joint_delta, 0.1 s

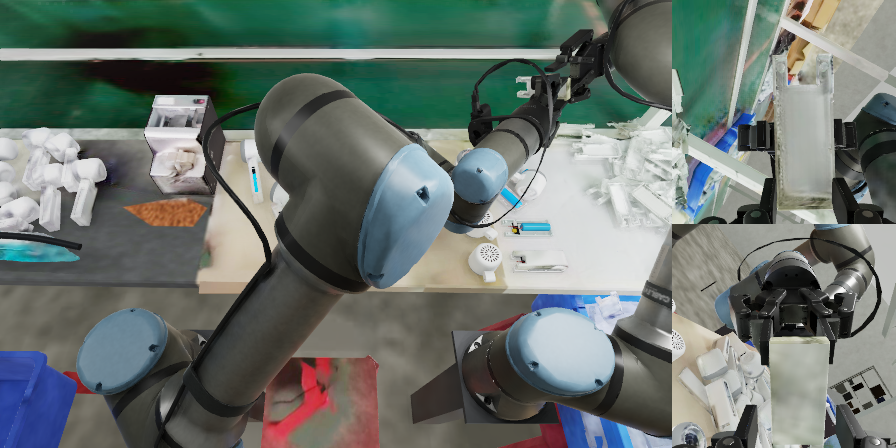R joints -108 -141 -51 -160 131 125, 514 -424 233, -52 85 -8, 39 32 86, 55. L joints -140 -136 -91 42 97 -120, 464 -415 253, 75 -66 -8, 38 32 87, 40. Camera -118 6 753, 51 0 -86, 0 -100 0

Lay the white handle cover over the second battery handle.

R509526455524508500500 L500500500500500500460
